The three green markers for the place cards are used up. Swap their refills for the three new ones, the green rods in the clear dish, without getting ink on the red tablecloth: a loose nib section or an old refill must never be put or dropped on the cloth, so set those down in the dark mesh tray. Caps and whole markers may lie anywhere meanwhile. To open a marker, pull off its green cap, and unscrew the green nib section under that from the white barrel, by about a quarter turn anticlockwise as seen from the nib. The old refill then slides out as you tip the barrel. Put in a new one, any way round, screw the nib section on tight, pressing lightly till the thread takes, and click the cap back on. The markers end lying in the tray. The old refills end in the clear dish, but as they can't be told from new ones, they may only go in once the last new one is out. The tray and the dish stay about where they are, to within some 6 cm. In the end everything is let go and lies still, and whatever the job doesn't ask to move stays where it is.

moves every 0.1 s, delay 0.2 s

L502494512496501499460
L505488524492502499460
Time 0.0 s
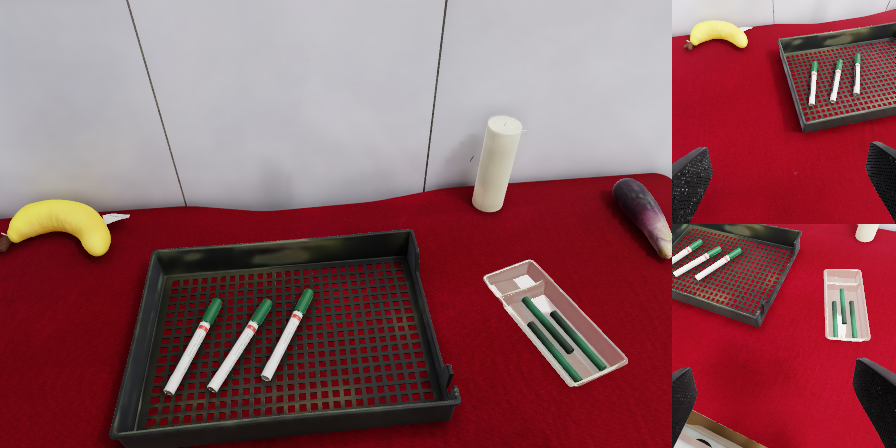C543 R565585292454564561584509553100 L431583283510556582599501488100

L509485536490503499460
L512484542491504498461
L513486541492504498474
L517491541493504498491
L520495541493503499500
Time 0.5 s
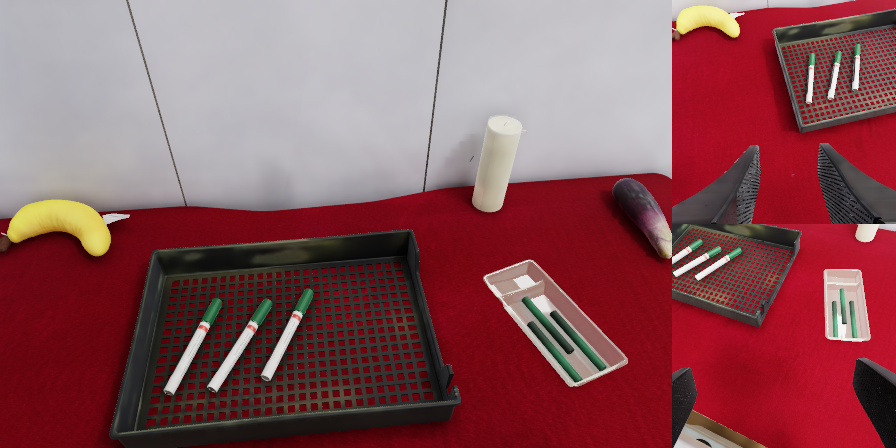C543 R565585292454564561584509553100 L432581293512567573599499485032

L518498541493502500500
L519502540493501501500
L522505539494503501500
L524507537494503500500
L525510536495503501500
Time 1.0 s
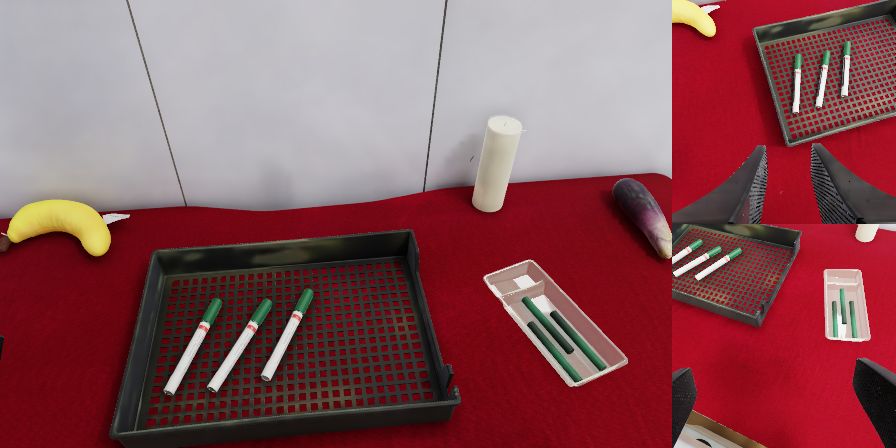C543 R565585292454564561584509553100 L440582308515576563598497480027

L526513535495503501500
L526515533495503501500
L527517531495503501500
L528520529495503501500
L528519527496503501500
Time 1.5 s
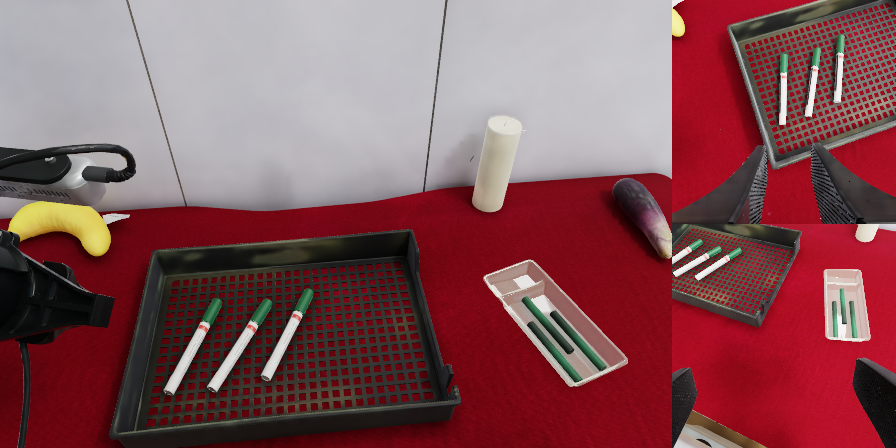C543 R565585292454564561584509553100 L449589321516584553597497476027

L529522525496503501500
L529524524496503502500
L529525522496503502500
L529527519496502501500
L529529518497503501500
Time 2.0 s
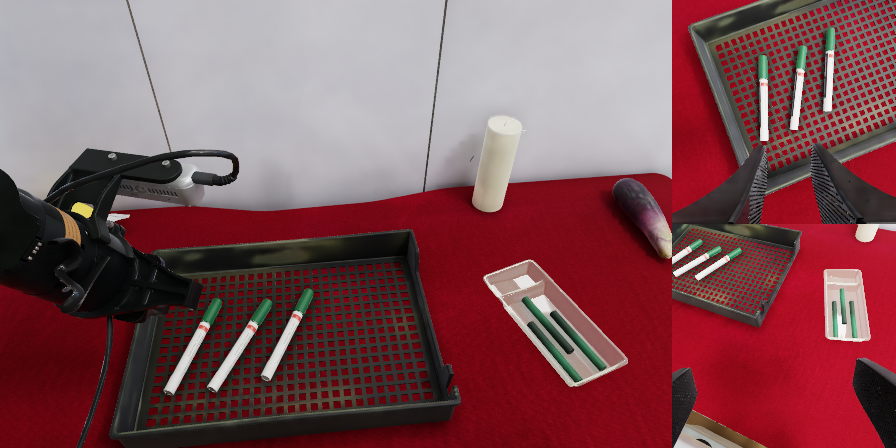C543 R565585292454564561584509553100 L460600331515588544596498471027

L528529516497503501500
L528530514497503502500
L528531513497503502500
L528531511497503502500
L524532509498502501500
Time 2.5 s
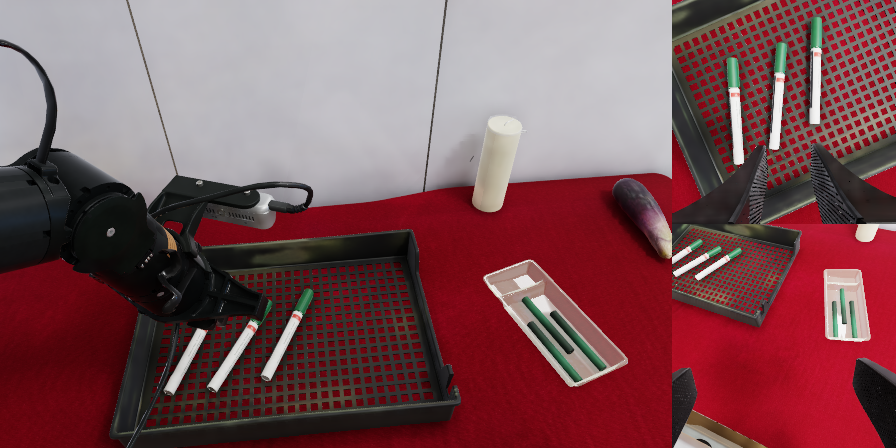C543 R565585292454564561584509553100 L471615337513592536594500467027

L520530507498502501500
L516526506
L514521505
L511514504500501499500
L508512503
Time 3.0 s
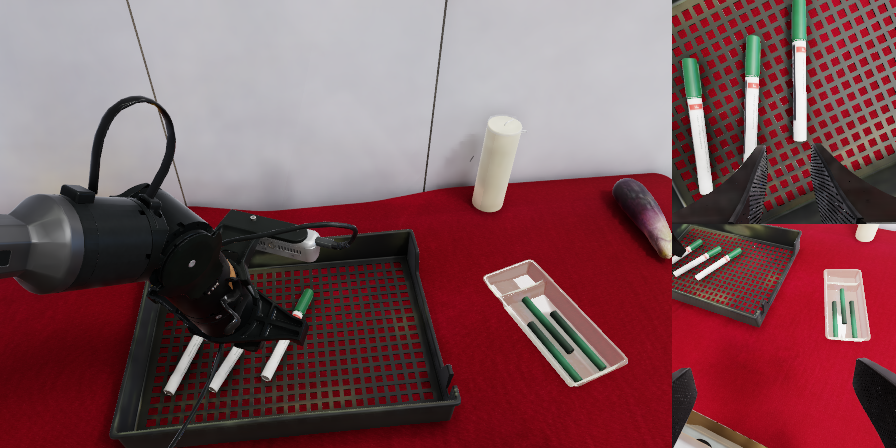C543 R565585292454564561584509553100 L477627338511594532594501465027

L506510503
L505510502
L504510501
L503510500
L502511499
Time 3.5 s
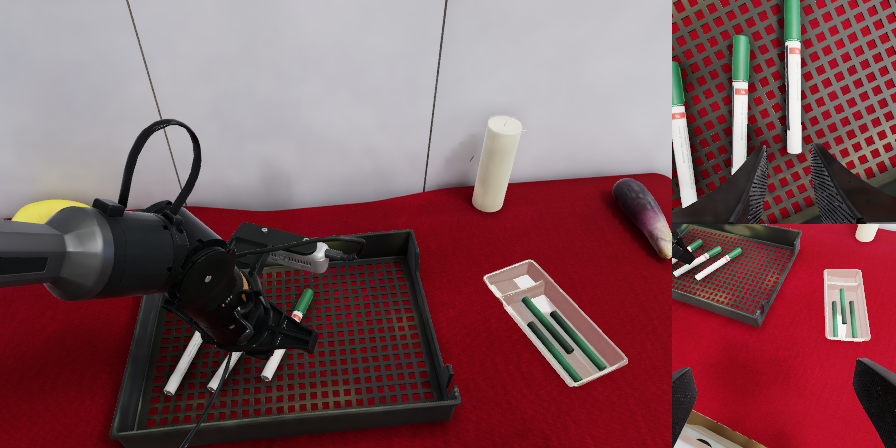C543 R565585292454564561584509553100 L479631339512594532593500464027

L501511499
L501509499
L501506499
L501504499
L501503499
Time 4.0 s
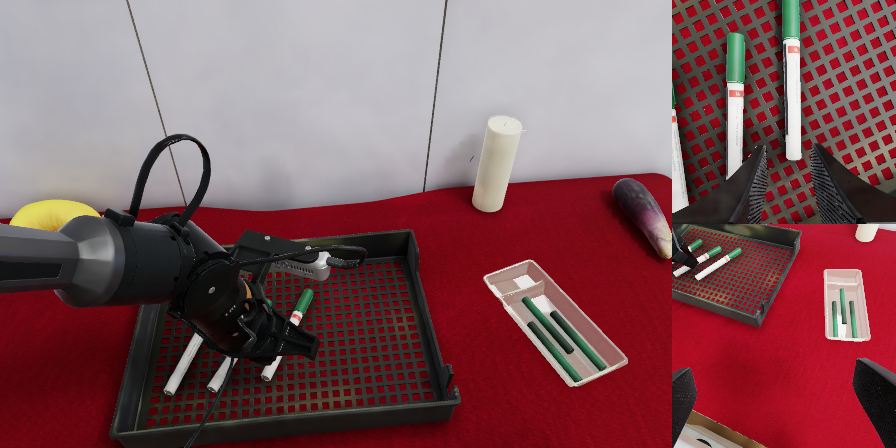C543 R565585292454564561584509553100 L479634339513594532593500464027

L501503499
L501502499
L501501499
hold
hold
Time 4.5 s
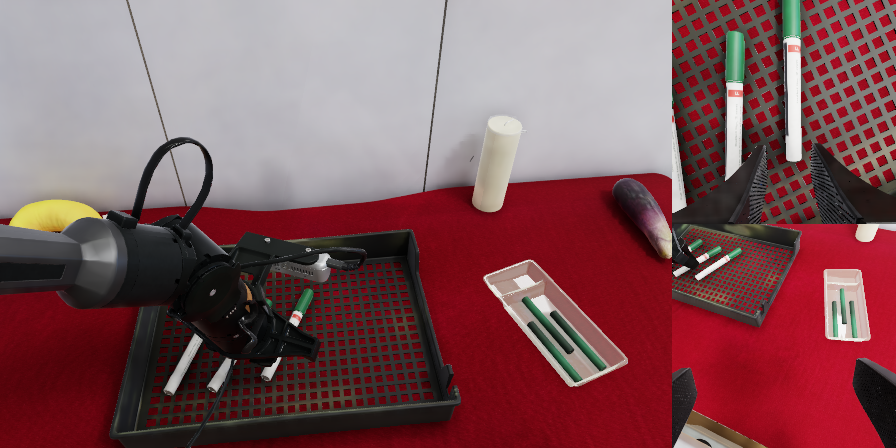C543 R565585292454564561584509553100 L479635339513594532593500464027

L501503500
L502506501
L502507501
L502507501
L502507502
L502507502
L502507502
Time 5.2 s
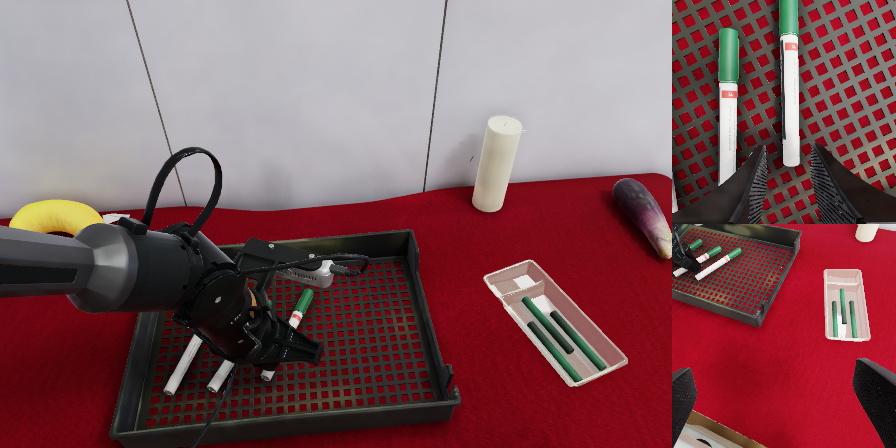C543 R565585292454564561584509553100 L480638340513594532593500464027

L503507502501501500500
L503506502
L502506502
L501507501
L501507500
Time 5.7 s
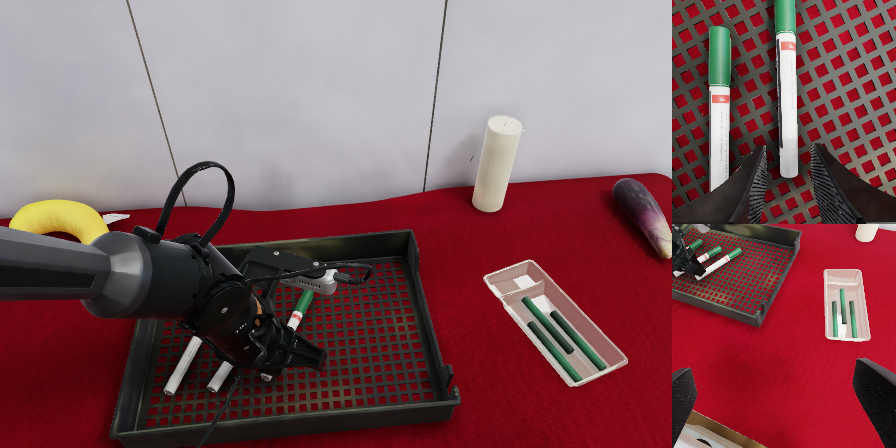C543 R565585292454564561584509553100 L481641340513594532593500463027

L500507500
L500507500
L500506500
L500506501
L500505501
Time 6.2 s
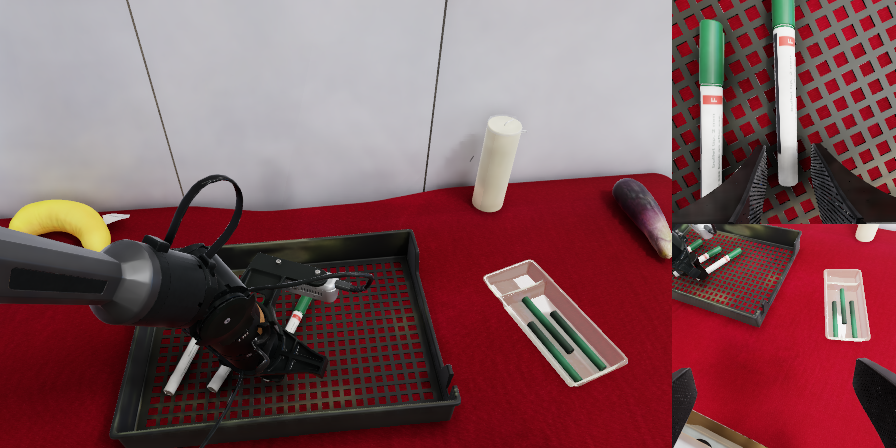C543 R565585292454564561584509553100 L481644340513594533593500463027

L500505501
L500505500
L500506500
L500506500
L499506500
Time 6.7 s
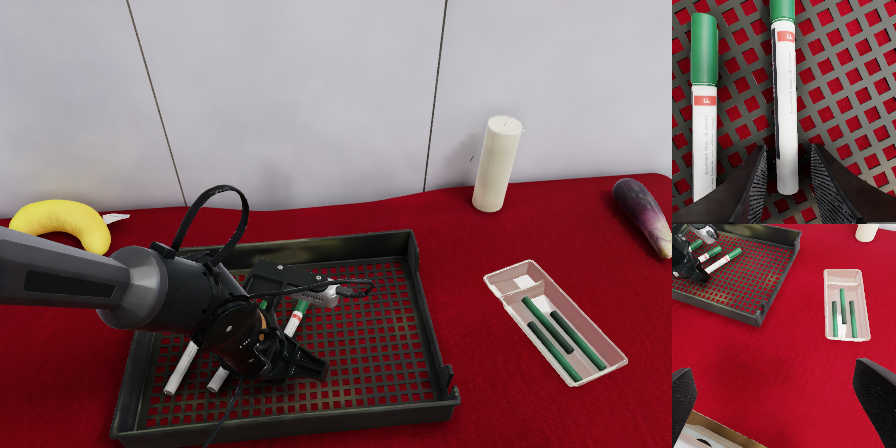C543 R565585292454564561584509553100 L481646340513594533593500463027

L500500500
L500500500500500500500
hold
hold
L499501500500500500473
L499501499500500500473
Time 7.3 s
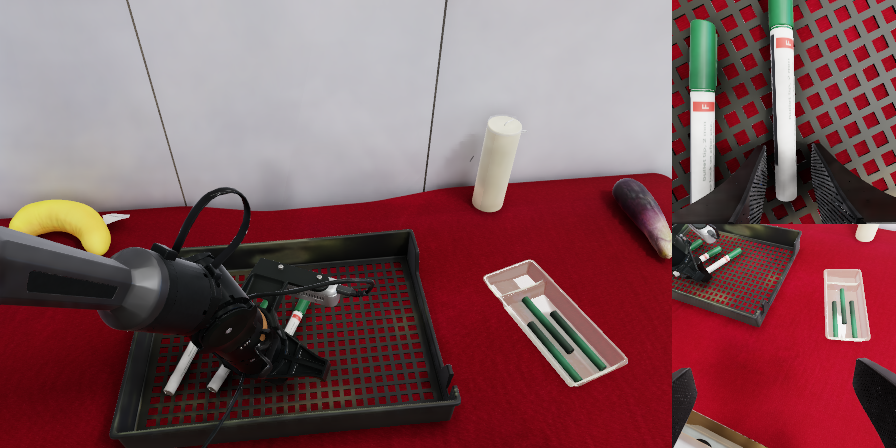C543 R565585292454564561584509553100 L482646341514593534593500463027

L499501499499500500488
L499501499499500500489
L499501499500500501489
hold
hold
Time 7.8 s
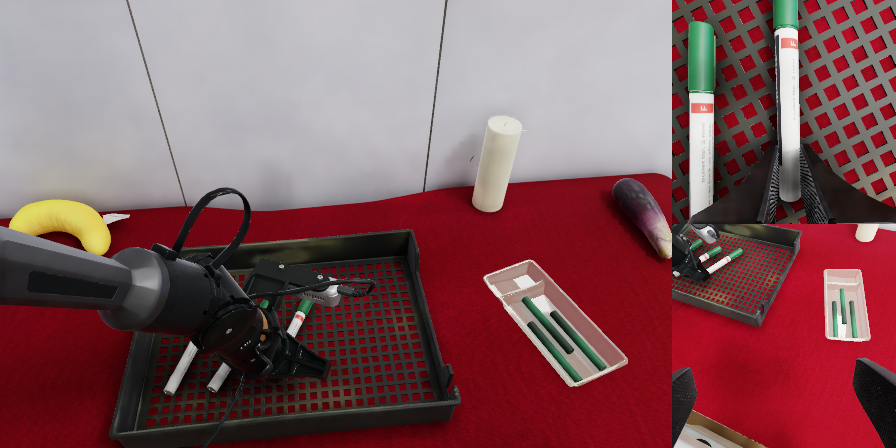C543 R565585292454564561584509553100 L482646341514593534593500463012

hold
hold
R496493513505497496460 L499488499
R491487526509495491460 L499477499
R492487524509495492460 L499478500
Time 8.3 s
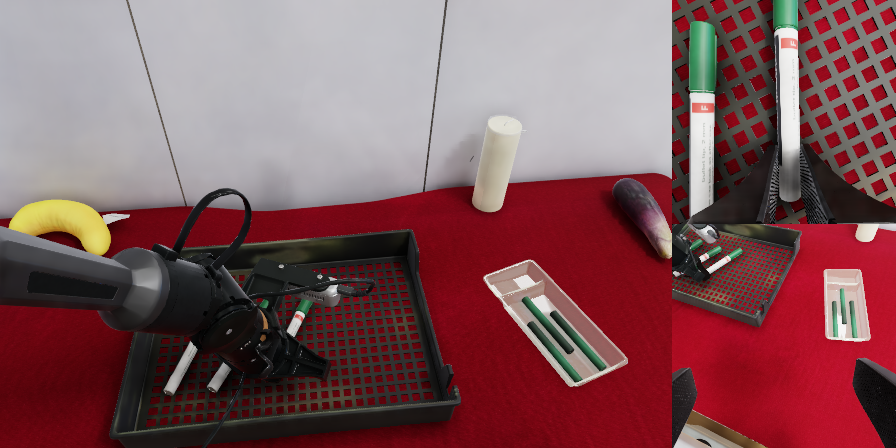C543 R565585292454564561584509553093 L482646341514593534593500463012

R491484529512494491466 L504467506499503497490
R488482533513493490479 L509456513499506495490
R489483531513493491493 L509457514499507494490
R487482534514492489500 L509456515499509492490
R485482537515491488500 L508456515497511489490
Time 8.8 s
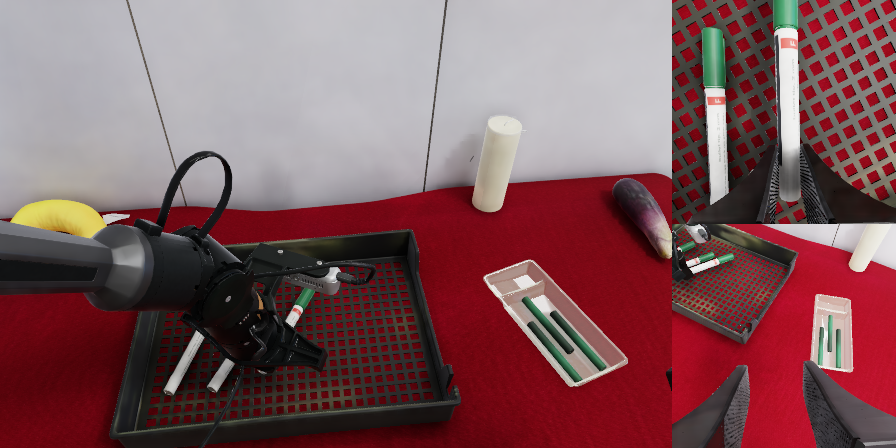C543 R562582303457563565580493560033 L482639340514595529591499459012

R488484531513493490500 L507462513498510490490
R486485533514492489500 L508462513499511488490
R485486537515491488500 L509461513500512486490
R487488530513492490500 L508467511501510489490
R485489532514491489500 L508467511502510488490
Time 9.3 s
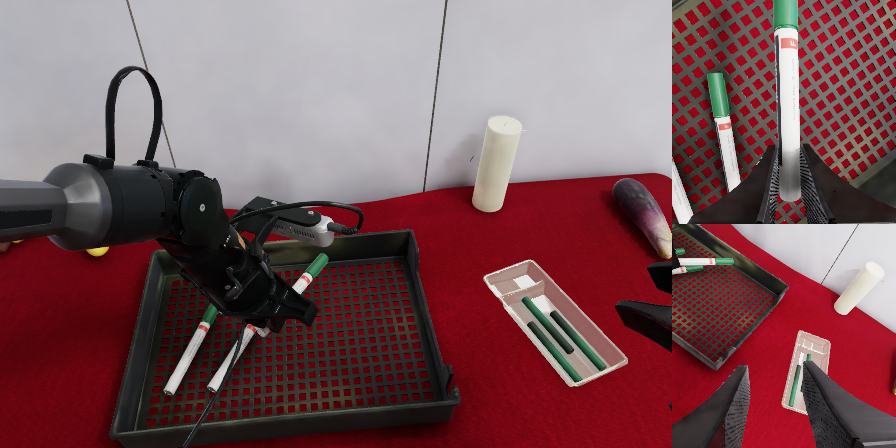C543 R556578315459559569570472566033 L484628344528594520584486448012

R481490535514491489500 L507466512502510487490
R485491528511493491500 L506471510503508489490
R484492530513491490500 L505478508503505493490
R480494533514489488500 L503485505503501496490
R484494527512491491500 L504487504502500497490
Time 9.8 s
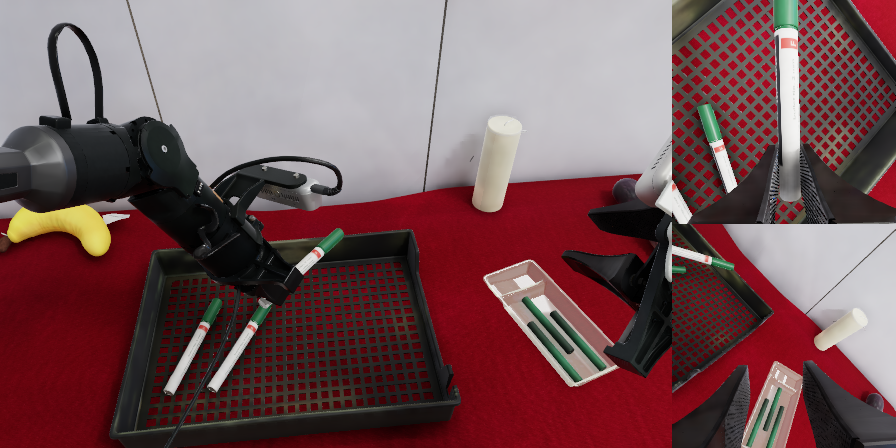C543 R550577328459555573555451568033 L485619347543589514574474438012

R482496528512491491500 L504487505502500497490
R479499532513490489500 L503487505502500497490
R483496526511492492500 L502489504502500498490
R481499527512491491500 L501492503
R478503529514489489500 L500495502
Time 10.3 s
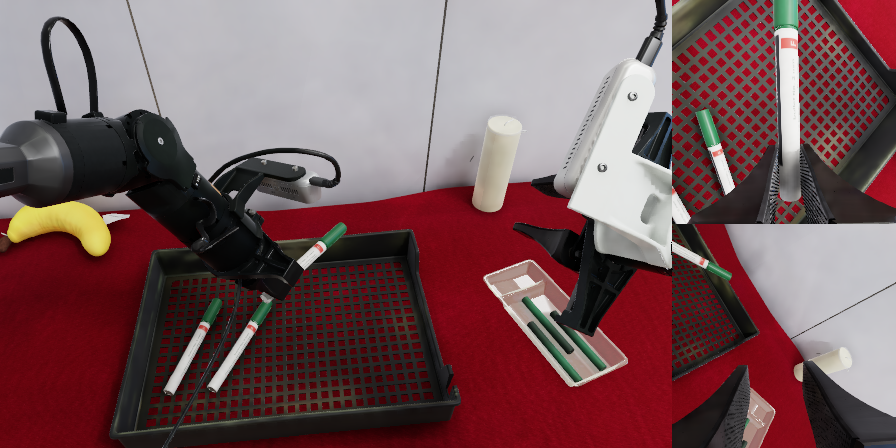C543 R542579339456552574535435567033 L486618348545588514573473438012

R483500524512491492500 L500498501
R481503524513490491500
R477506526514488490500
R482504521511490492500
R480507521512489492500
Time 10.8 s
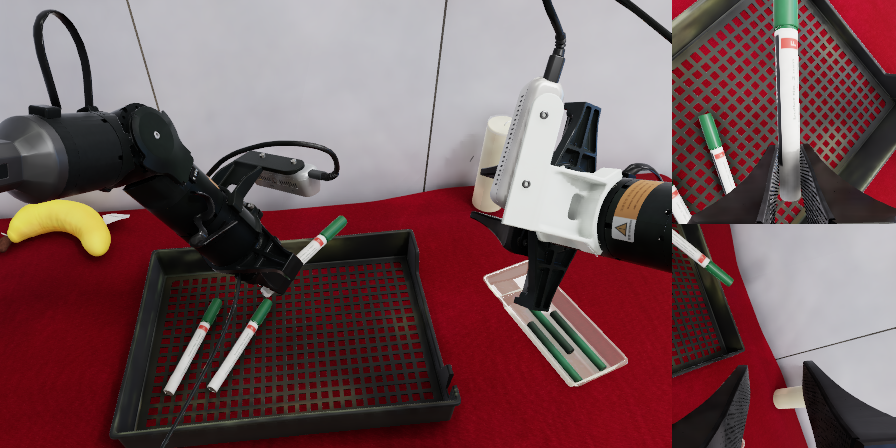C543 R535582347453548574519424562033 L486616348545588515573473437012

R476511523513488492500
R481508519511490494500
R480511518513489493500
R477515519514488493500
R480511516512490494500
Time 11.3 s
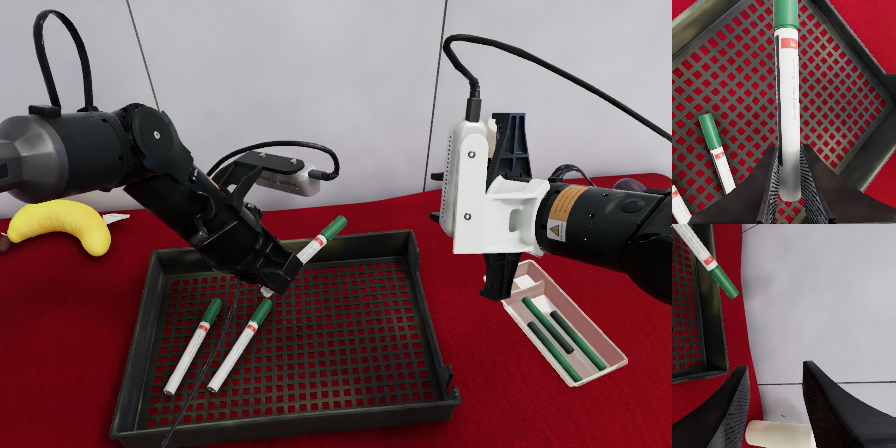C543 R527589355447545572500415553033 L487616348545588515573473437012

R480514514513489494500
R478518514514487494500
R481515512512489495500
R482516509512489496500
R483516508511490497500
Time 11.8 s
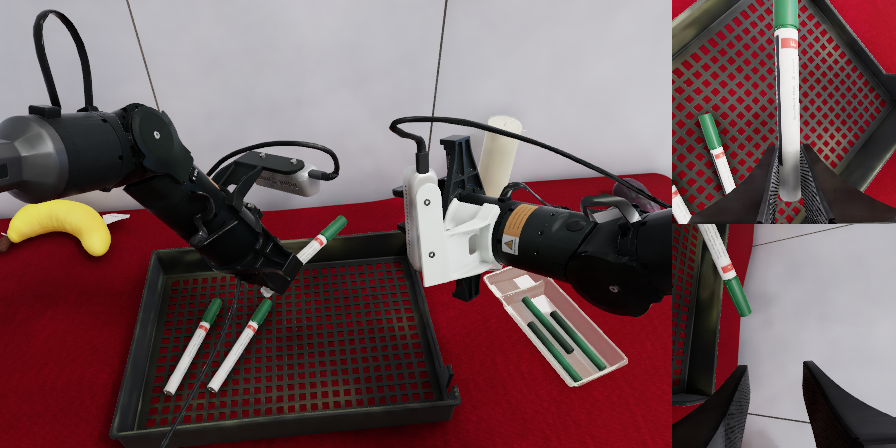C543 R519598360439540568483409539033 L487616348545588515573473437012

R484516507511490498500
R487512506510492498500
R489509505509493499500
R491506504507494499500
R493505503506495499500
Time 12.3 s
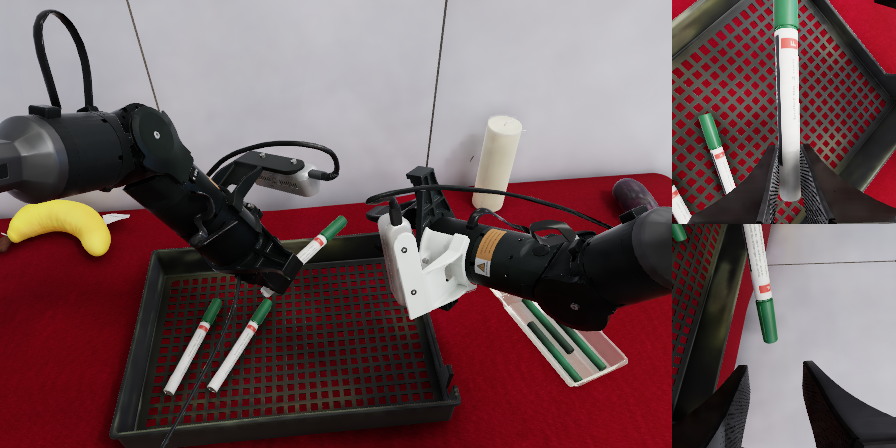C543 R512607362432536564474407524033 L487616348545588515573473437012

R494504503506496500500
R495504503505496500500
R495503503505497500500
R495503503505497500500
R495502503504497500500
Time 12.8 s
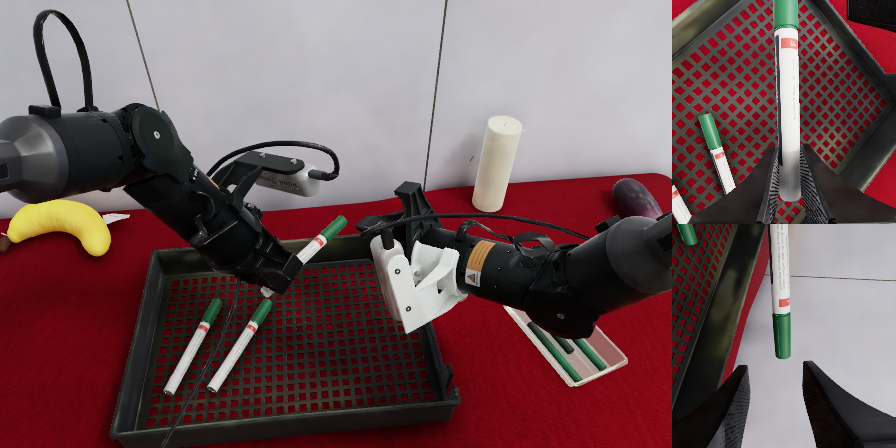C543 R510610362429534562471406518033 L487616348545588515573473437012

R497500503503498501500
R498497503502499501500
R499496503
R499496502
R499497502
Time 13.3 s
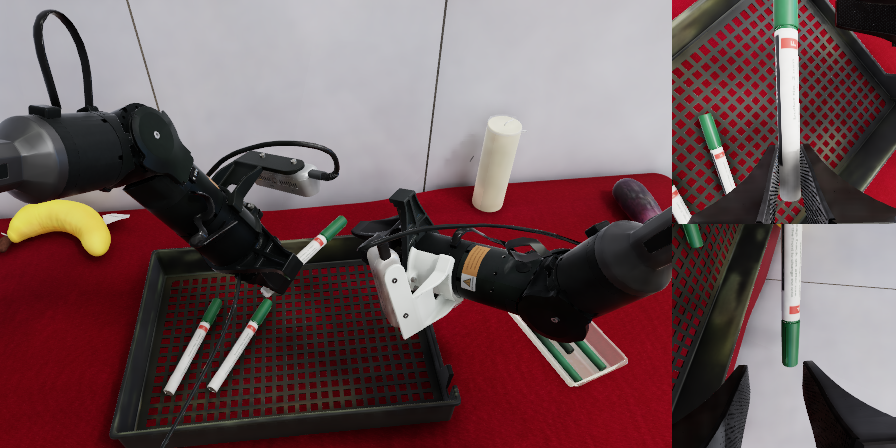C543 R509612363428533561470406515033 L487616348545588515573473437012

R500497502
R500498501
hold
hold
hold
hold
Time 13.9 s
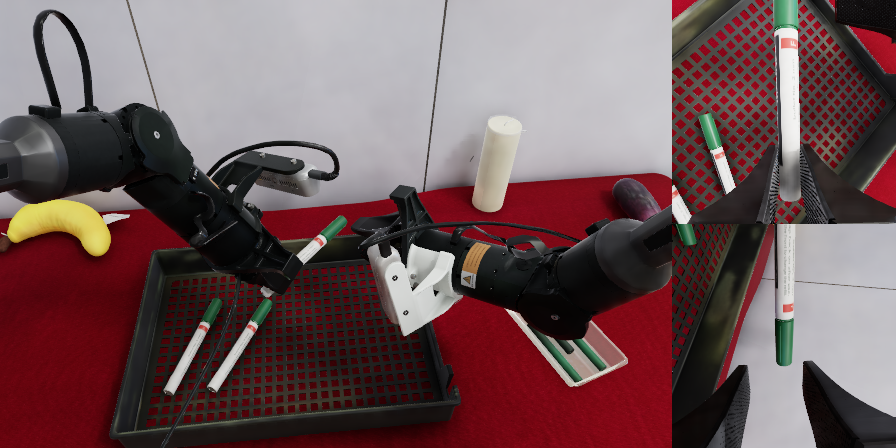C543 R508611363427532561471405514033 L487616348545588515573473437012

R493501504
R486501507499501501500
R488501507
R487502505
R489504505498502501500
R489504505497502501500
R491504504497502500500
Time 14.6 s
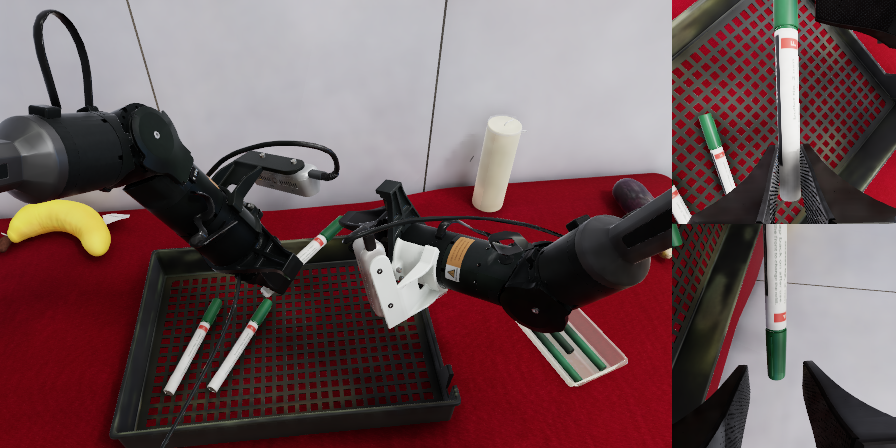C543 R504611366427530561472405513033 L487616348545588515573473437012

R492503504
R493504505
R493505505
R493504505
R495504502
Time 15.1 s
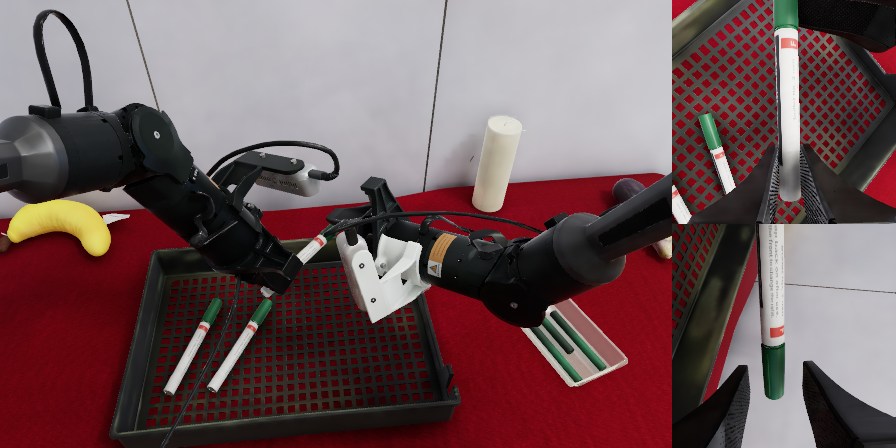C543 R501611368427530562472405514033 L487616348545588515573473437012

R497503501
R499502500
R499502500
R499502499498501501467
R499502499498501501467
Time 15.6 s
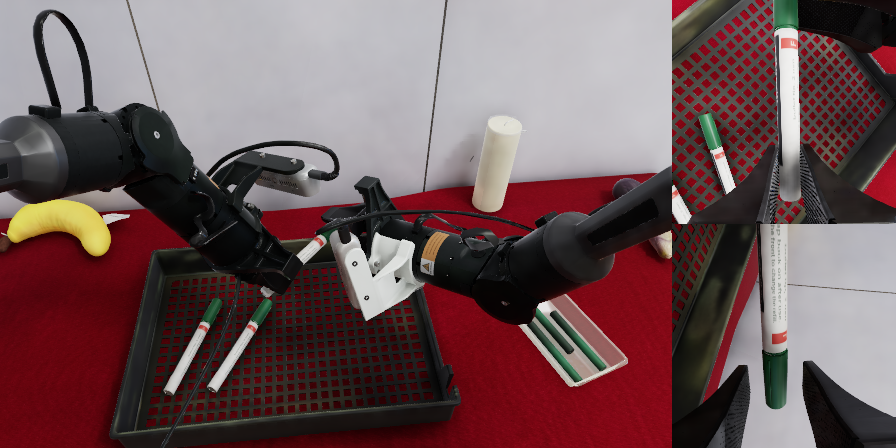C543 R500612369428531562472405514033 L487616348545588515573473437012

R499502499498501500482
R499501499499501500488
R500501499499500500488
R500501499500500500488
hold
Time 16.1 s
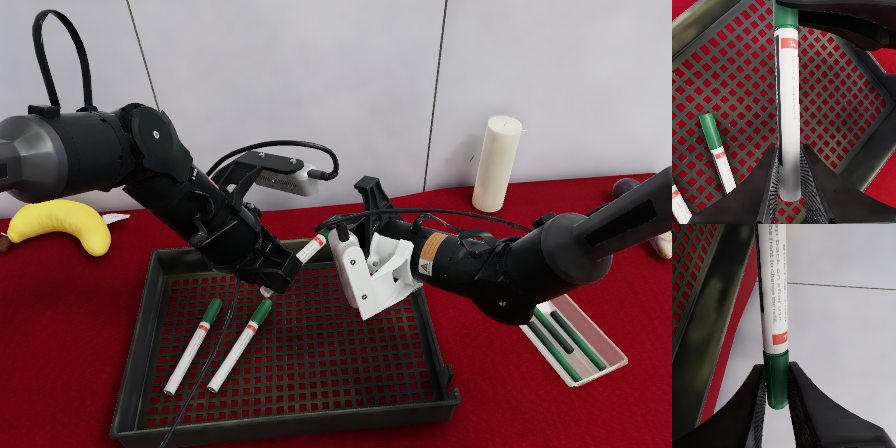C543 R500612369428531562473405516013 L486616349545588515573473437012

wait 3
L501500500500500500533
L501500500500500500533
L501500500500500500524
L500500500500500500505
hold
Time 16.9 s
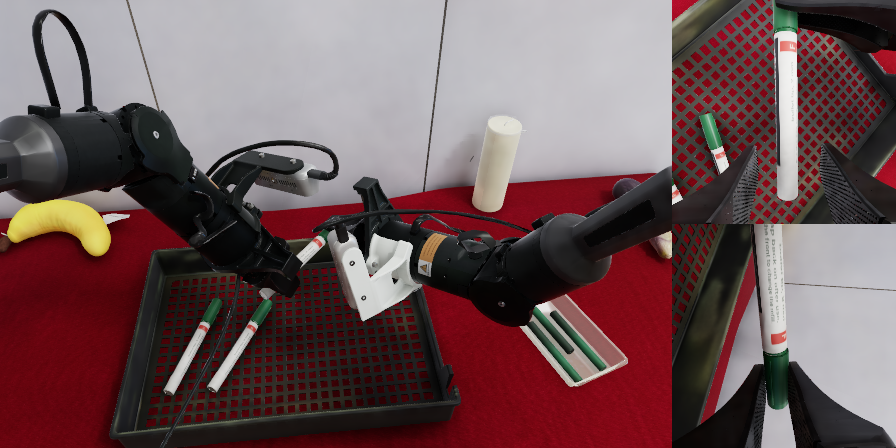C543 R499612369428531562473405516013 L486616349545588515573473437041

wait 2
L496499495505502502500
L491499489509504504500
L490499491514507507500
L491500496518509510500
L493499500520510511500
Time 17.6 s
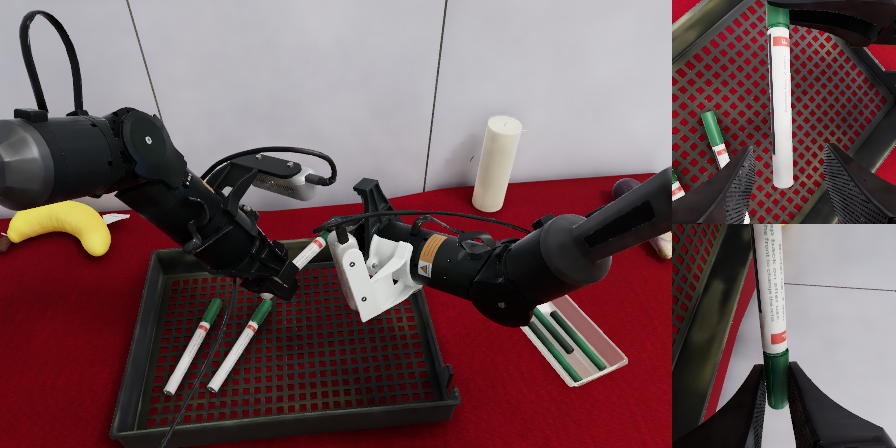C543 R499613369428531562472405516013 L485615346544588520572480433044

L494499502521511511500
L494498502521511511500
L495498502521512510500
L495498502522512510500
L495497503522513509500
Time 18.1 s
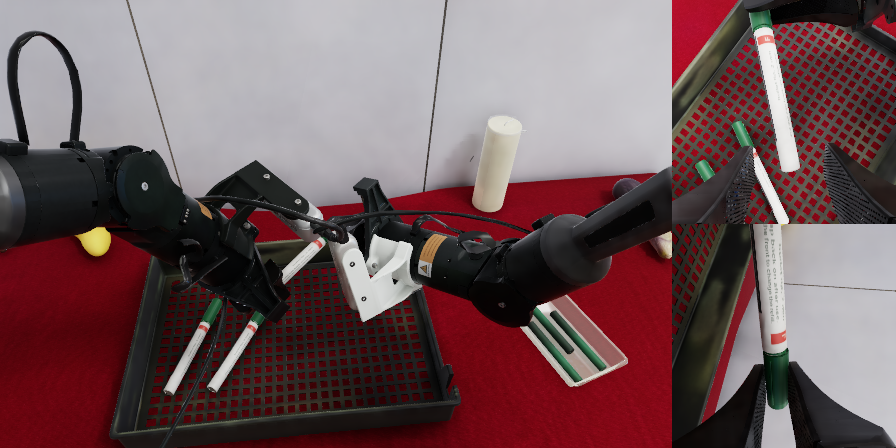C543 R499613369428531562473405516013 L483613346537585537563506422044

R501499500496502494490 L496496503522514509500
R502498499492505489490 L496496503521514508500
R503496498489507485490 L497496502521514507500
R502492498488508485490 L497495501521515507500
R503491498487508486490 L497495501521515507500
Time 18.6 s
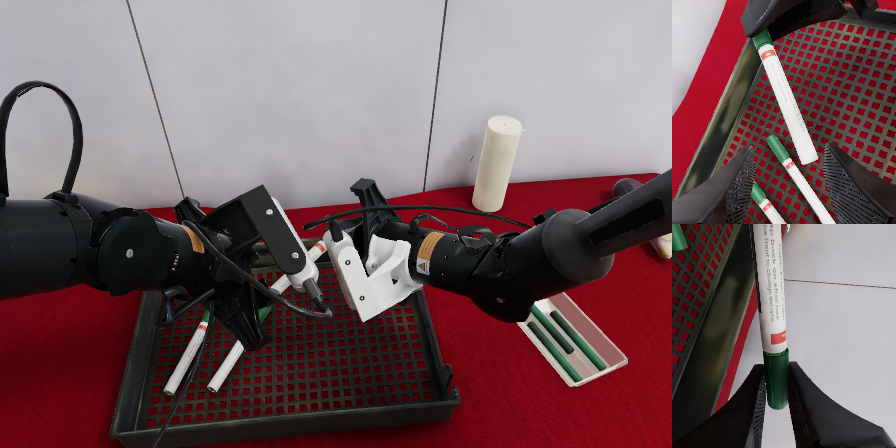C543 R500614368433540562466409522013 L482611347536576553545536418044

R504492498485507486490 L497494501521515506500
R504493497484507487490 L498494501521516505500
R504493497483508488490 L498493501521516504500
R504492496482507489490 L498493500520517502500
R504492495481506491490 L497493499520516501500
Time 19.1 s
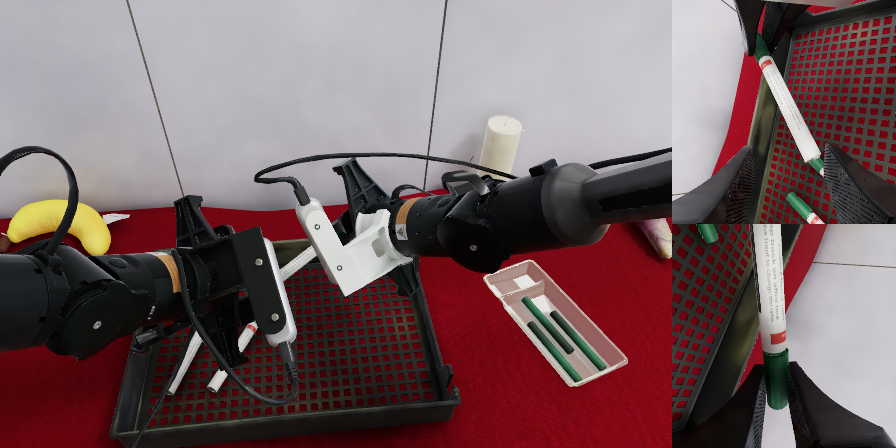C543 R502612367450564558453423544013 L482609348543563565524562425044

R503492493480504493490 L498492499520517500500
R502493492479504493490 L498492498519517500500
R503496493478503493490 L499494497518518498500
R505498493477503494490 L499498496517519497500
R506499493478502495490 L499499494516519495500
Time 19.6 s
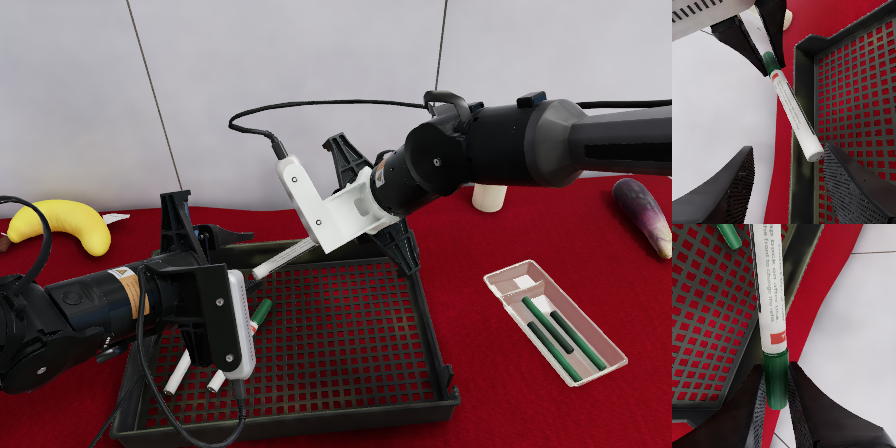C543 R502609366462582543450443565013 L480603349558543569508581442044

R506498493479501495490 L500498493515520494500
R505499494485500497490 L500498493513519492500
R504499495492499498490 L500498493512518491500
R503500497496499499490 L501498495508513493500
R503499499 L501499495504507496500
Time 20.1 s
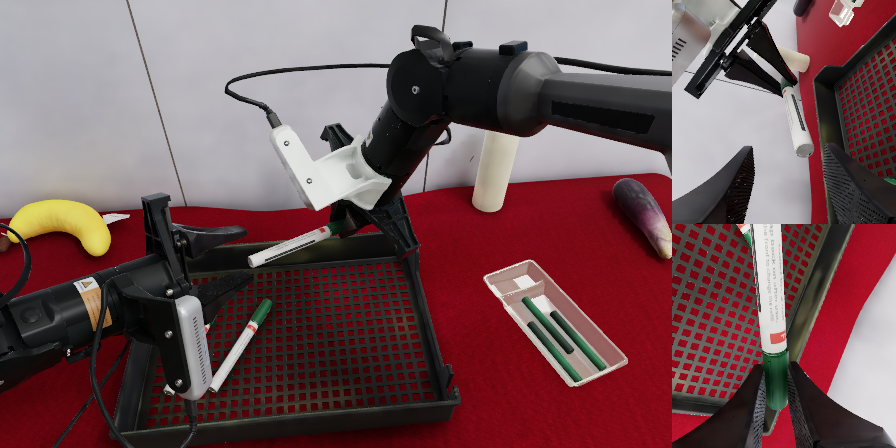C543 R503608364468592521450465579013 L480600348578521559503593462044

R502499499 L502502496500503498500
R502498499 L501504497
R502499499 L500504498
L500504498
L500504498
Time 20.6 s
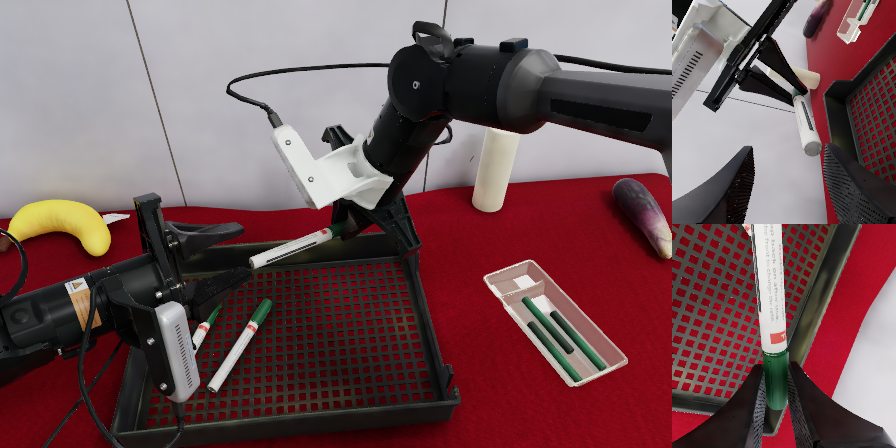C543 R504608364468593519449466579013 L480599348581516556504594466044

L500502498
hold
hold
hold
L506507499500498500500
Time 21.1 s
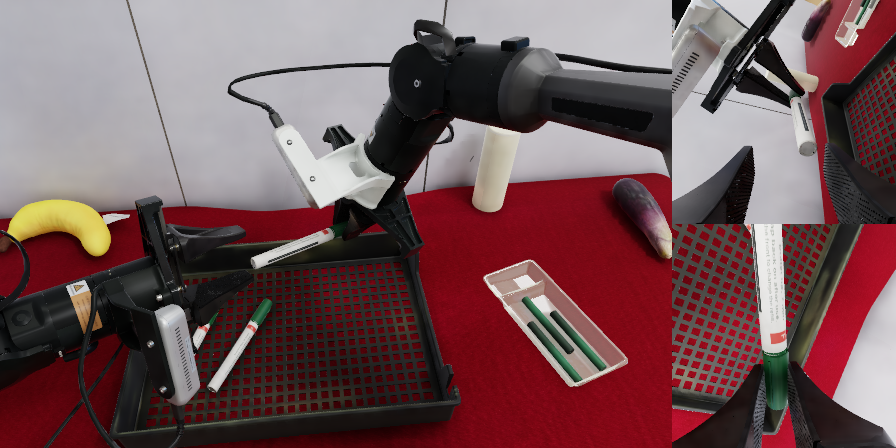C543 R504608364468593518449467579013 L480600347582516555504594466044

L510512500500497500500
L509511500500497500500
L510506504
L510503506
L510502508
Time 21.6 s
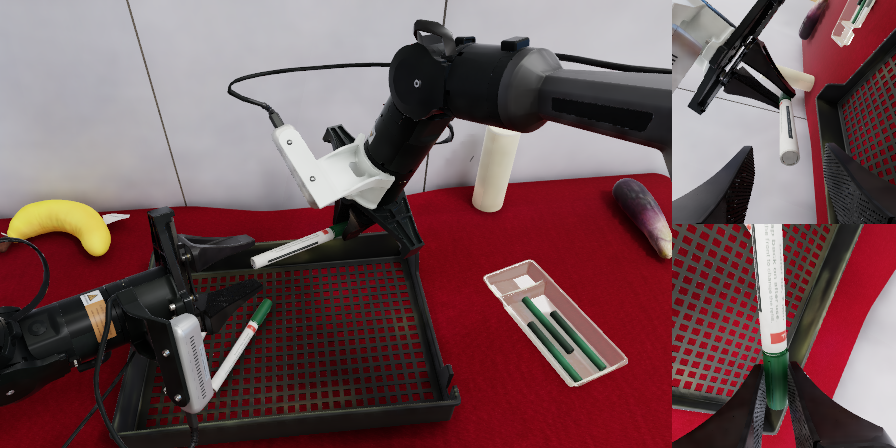C543 R504608364468593518449467579013 L483603347581517556505593464044

L507500508
L506500508
L506500508
L507501508
L507501509
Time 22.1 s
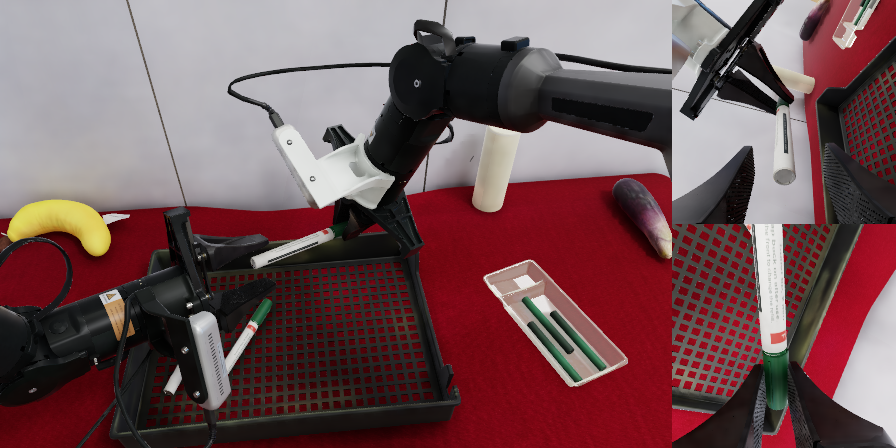C543 R504608364468593518449467579013 L486604349581516556506593464044

L506501508
L504501506
L502501505
L501501504
L501500504
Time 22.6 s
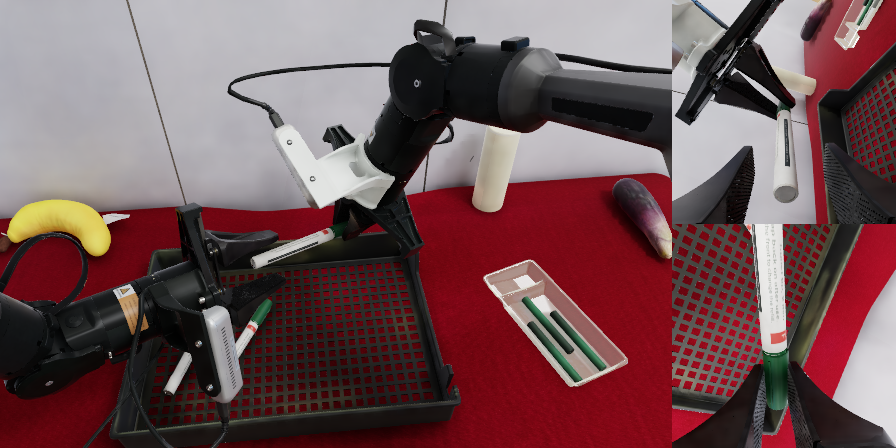C543 R504608364468593518449467579013 L488604350581516556506593464044

L501500504501498502460
L501500503501498502460
L500500503501499501472
L500499502500499501488
L499500501500500501489
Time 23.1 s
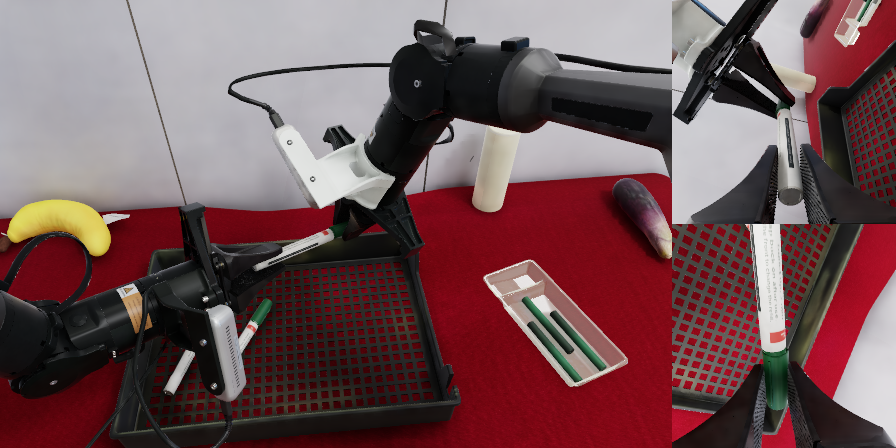C543 R504608364468593518449467579013 L488604351580516557506593465013

L499500500500500501489
hold
hold
hold
hold
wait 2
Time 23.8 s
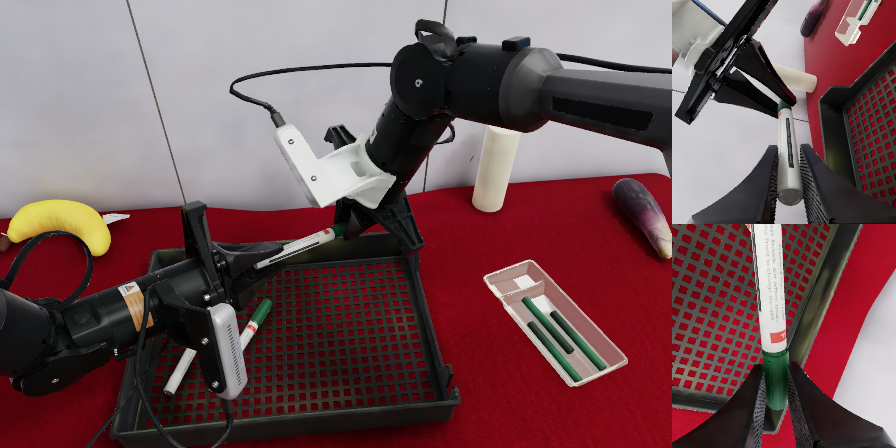C543 R504608364468593518449467579013 L488604351580517557505594465013

hold
R505500504
R510501509
R519503515
R528505521
R539512518499501495490
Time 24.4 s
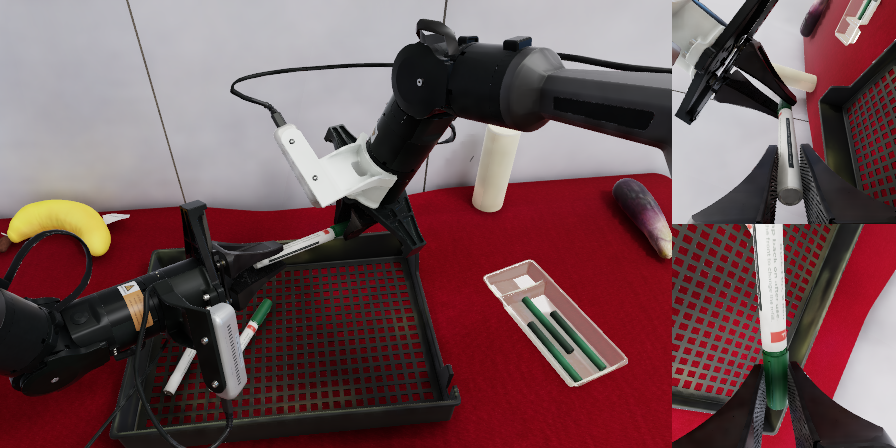C543 R504608364467593518449467579013 L488604351580517557505594465013

R544519511498502491490
R539524500496501489490
R536528490494499488490 L501498499
R538529488493499487490 L501498499
R540529488492499487490 L501498499
